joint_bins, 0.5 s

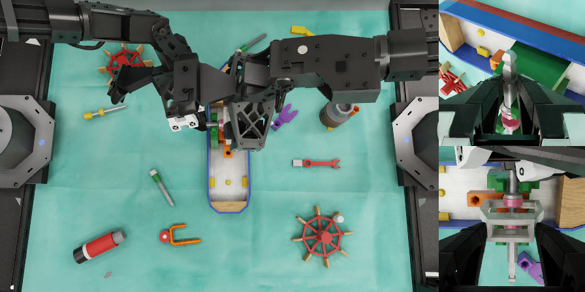R joints -4 12 6 2 58 -5, 21 -16 154, -2 26 -97, 100 2 -2, 39. L joints 19 14 18 -41 58 -143, 25 45 102, -49 -28 -83, 86 1 -51, 11. Camera -133 2 687, 19 1 -98, 1 -100 -1

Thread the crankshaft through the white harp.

128 128 128 128 128 128 91 128 128 128 128 128 128 0
